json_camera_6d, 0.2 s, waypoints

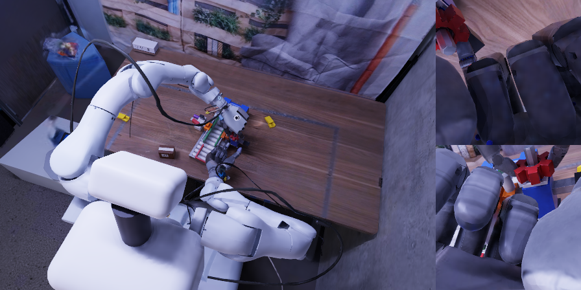R 66 6 1272, 57 -79 21, 63 26 -73, 64, tips -59 -126 242, -54 -204 242, -19 -136 143, 4 -133 146, 21 -137 140. L 76 -45 1301, 16 20 97, 93 29 -22, 31, tips -81 146 216, -82 189 217, -35 142 113, -14 142 110, 7 145 107. Camera 1221, 0 -51 -86
{"right": {"position": [0.066, 0.006, 1.272], "rotation": [-0.525, -0.554, -0.646, 0.630, 0.257, -0.733], "gripper": 0.064, "thumb": [-0.059, -0.126, 0.242], "index": [-0.054, -0.204, 0.242], "middle": [-0.019, -0.136, 0.143], "ring": [0.004, -0.133, 0.146], "little": [0.021, -0.137, 0.140]}, "left": {"position": [0.076, -0.045, 1.301], "rotation": [0.327, -0.935, 0.136, 0.931, 0.294, -0.218], "gripper": 0.031, "thumb": [-0.081, 0.146, 0.216], "index": [-0.082, 0.189, 0.217], "middle": [-0.035, 0.142, 0.113], "ring": [-0.014, 0.142, 0.110], "little": [0.007, 0.145, 0.107]}}

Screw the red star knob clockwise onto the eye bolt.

{"right": {"position": [0.065, 0.006, 1.272], "rotation": [-0.525, -0.555, -0.646, 0.630, 0.257, -0.733], "gripper": 0.066, "thumb": [-0.059, -0.127, 0.242], "index": [-0.054, -0.203, 0.242], "middle": [-0.019, -0.135, 0.144], "ring": [0.004, -0.133, 0.146], "little": [0.021, -0.137, 0.140]}, "left": {"position": [0.078, -0.044, 1.300], "rotation": [0.321, -0.937, 0.138, 0.932, 0.286, -0.224], "gripper": 0.000, "thumb": [-0.082, 0.146, 0.216], "index": [-0.082, 0.189, 0.217], "middle": [-0.035, 0.142, 0.114], "ring": [-0.014, 0.142, 0.110], "little": [0.007, 0.145, 0.107]}}
